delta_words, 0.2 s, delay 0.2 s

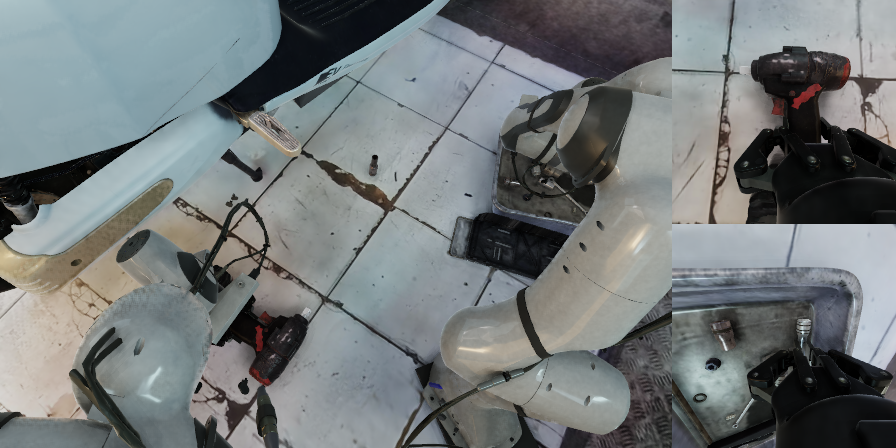R 538 944 635, 10 96 26, 34 -28 90, 15. L -202 925 154, 37 90 -23, -53 0 -85, 56. Camera 963, 0 92 40, 100 0 0

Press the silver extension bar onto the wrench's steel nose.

R left 1 down 2 tipaway 0 close 15 L right 0 close 40
